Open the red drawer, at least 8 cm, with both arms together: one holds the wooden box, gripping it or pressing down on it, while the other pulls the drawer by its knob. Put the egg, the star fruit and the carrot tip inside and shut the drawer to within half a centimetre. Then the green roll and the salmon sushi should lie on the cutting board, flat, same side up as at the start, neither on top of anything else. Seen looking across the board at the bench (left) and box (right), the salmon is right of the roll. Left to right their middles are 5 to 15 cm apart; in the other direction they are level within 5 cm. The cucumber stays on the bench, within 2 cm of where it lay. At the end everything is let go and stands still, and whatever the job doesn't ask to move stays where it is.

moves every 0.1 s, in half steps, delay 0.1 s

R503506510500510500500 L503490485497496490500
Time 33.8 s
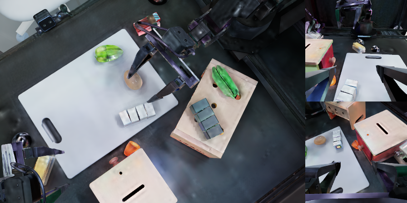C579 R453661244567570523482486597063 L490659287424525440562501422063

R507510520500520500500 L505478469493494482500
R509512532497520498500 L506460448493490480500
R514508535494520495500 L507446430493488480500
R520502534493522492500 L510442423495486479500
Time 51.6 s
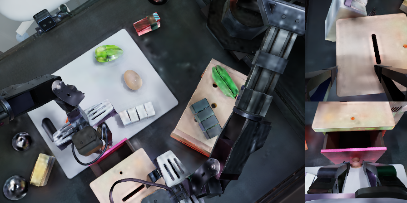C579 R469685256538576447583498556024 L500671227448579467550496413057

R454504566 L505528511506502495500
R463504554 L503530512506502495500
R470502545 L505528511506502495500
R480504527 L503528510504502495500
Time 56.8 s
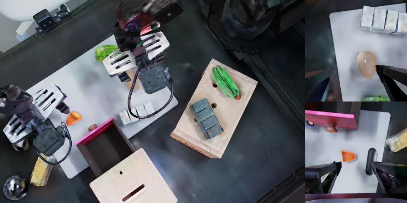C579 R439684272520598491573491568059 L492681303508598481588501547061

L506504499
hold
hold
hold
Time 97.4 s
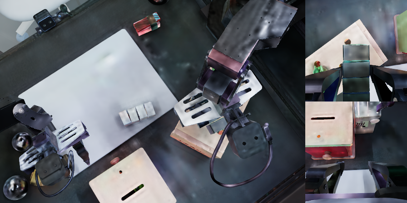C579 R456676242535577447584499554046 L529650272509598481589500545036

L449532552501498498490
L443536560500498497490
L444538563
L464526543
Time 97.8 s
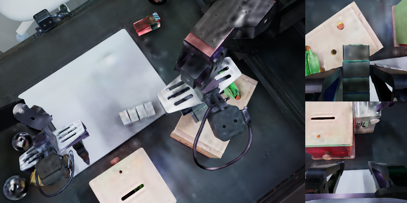C579 R456676242535577447584499554046 L520653280509598480588501547036

L466526542502498497490
L462532549502496497490
L449538559502498497490
L462534544
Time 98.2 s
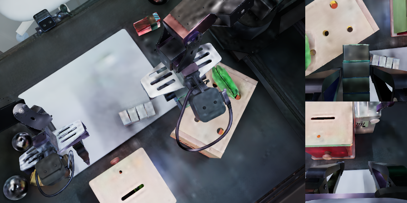C579 R456676242535577447584499554046 L511656288508598480587503549036

L466534542502498494490
L463540547503496492490
L451544560503498492490
L467536545502500494490
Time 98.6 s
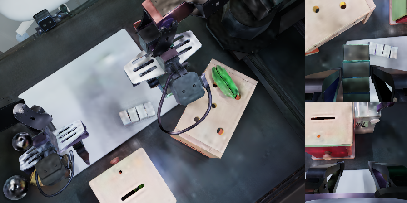C579 R456676242535577447584499554046 L504659294509598480586503551036

L469536542
L464542546502496494490
L454548556502496494490
L455558558502498494490
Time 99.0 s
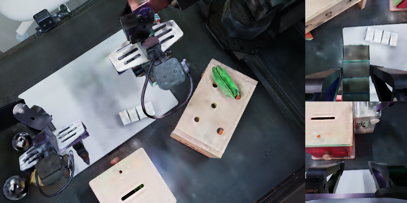C579 R456676242535577447584499554046 L496665303510598481585502553036

L456564552501498496490
L461564546501496496490
L474574535
L485586527501498496490
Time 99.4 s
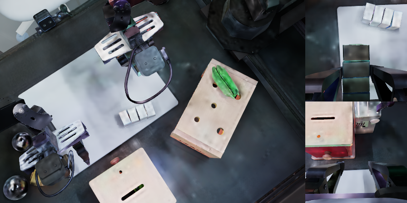C579 R456676242535577447584499554046 L488672310509598481584502554036

L497584518
L504584515502498494490
L508586513502498494490
L512576511502498494490
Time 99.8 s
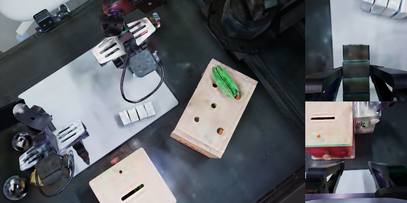C579 R456676242535577447584499554046 L485685312509598482583503556036

L513562509502500494490
L516546509500500493490
L517538510500500493490
L517528510500500493490
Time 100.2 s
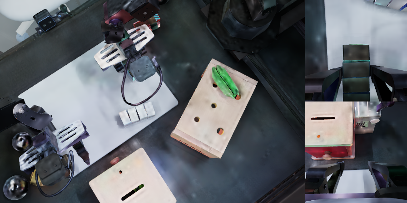C579 R456676242535577447584499554046 L484693312509598482583503556036

L516522512502500494490
L516516509502500494527
L516514509502500494527
L516514509502500494519
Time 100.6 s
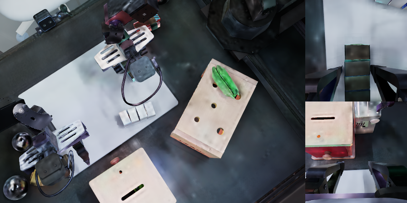C579 R456676242535577447584499554046 L484694312509598482583503556058

L517516510502500494500
L514512508
L506508505
L503504502
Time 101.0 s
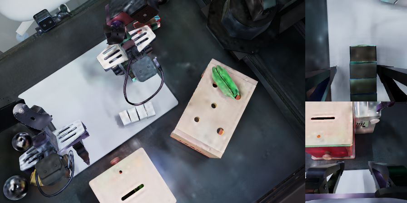C579 R456676242535577447584499554046 L486696313511598482583501556061

L500474503
L499448504
L495424514499512502500
L490412517499526504500
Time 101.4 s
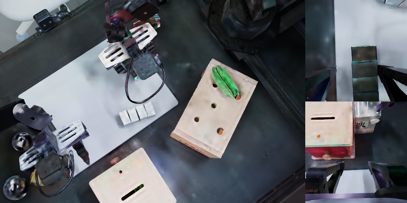C579 R456676242535577447584499554046 L488691314514597483583498555061

L492434524499536504500
L494456525500540507500
L500476527499544504500
L505484526500544503500
